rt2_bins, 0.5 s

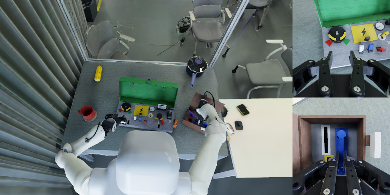R 435 -404 76, -13 -26 -96, -91 42 1, 12. L 407 168 185, 60 -16 -78, -25 -97 0, 41. Camera -22 -19 1273, 47 2 -88, 5 -100 1

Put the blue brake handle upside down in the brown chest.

0 127 128 119 128 128 128 255 128 128 128 128 128 128 138
